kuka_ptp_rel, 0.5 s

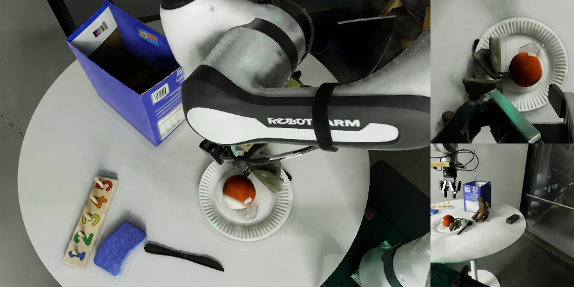R joints 7 -7 14 -123 2 100 11, 401 155 193, -28 -10 -95, -16 99 -5, 58. Camera 213 383 798, 34 -29 -89, -64 -77 1

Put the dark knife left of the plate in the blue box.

PTP_REL {A1 8.51, A2 20.59, A3 5.48, A4 17.49, A5 -4.53, A6 -5.27, A7 2.49}
GRIP(41.9)
